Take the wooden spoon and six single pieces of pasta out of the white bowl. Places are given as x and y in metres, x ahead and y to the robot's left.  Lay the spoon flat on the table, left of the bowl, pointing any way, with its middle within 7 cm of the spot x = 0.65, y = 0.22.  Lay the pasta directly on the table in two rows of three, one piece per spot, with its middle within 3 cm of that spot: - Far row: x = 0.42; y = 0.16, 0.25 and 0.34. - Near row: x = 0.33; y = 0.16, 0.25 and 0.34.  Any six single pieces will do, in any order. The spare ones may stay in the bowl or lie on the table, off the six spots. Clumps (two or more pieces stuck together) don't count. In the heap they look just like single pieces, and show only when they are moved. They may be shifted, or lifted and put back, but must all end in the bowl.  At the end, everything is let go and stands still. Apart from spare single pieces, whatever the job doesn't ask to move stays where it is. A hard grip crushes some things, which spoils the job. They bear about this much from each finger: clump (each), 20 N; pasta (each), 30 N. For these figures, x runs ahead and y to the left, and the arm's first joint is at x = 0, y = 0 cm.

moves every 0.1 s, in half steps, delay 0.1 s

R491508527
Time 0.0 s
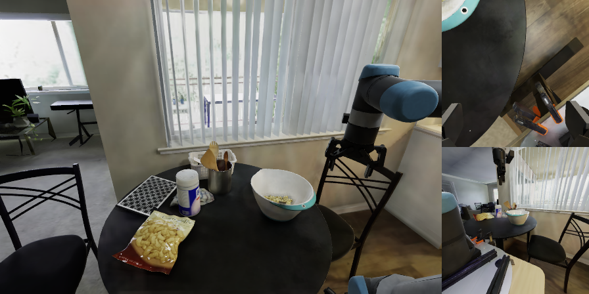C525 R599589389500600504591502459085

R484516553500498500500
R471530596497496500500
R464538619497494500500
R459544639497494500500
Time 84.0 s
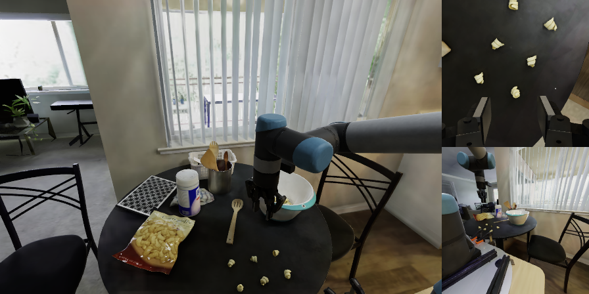C525 R534619380500600500567500426040

R491482495
hold
hold
hold
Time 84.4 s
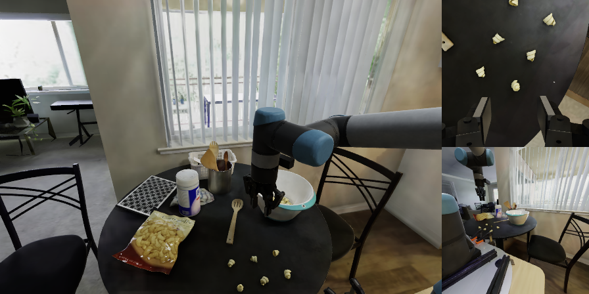C525 R532614378500600500567500426040

hold
hold
hold
hold
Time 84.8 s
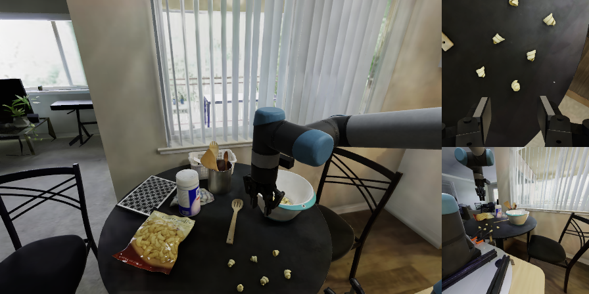C525 R532614378500600500567500426040

hold
hold
hold
hold
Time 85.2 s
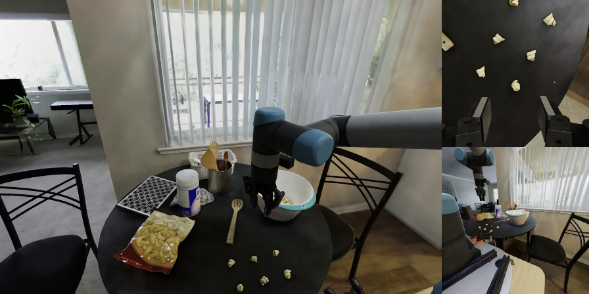C525 R532614378500600500567500426040

hold
hold
hold
hold
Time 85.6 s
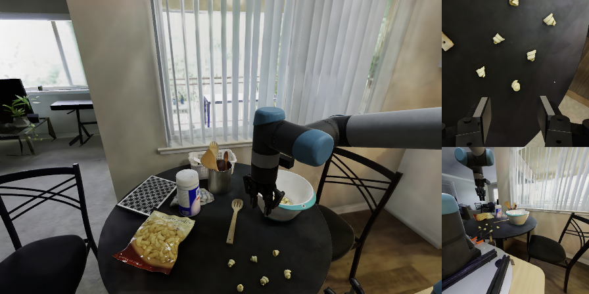C525 R532614378500600500567500426040

done
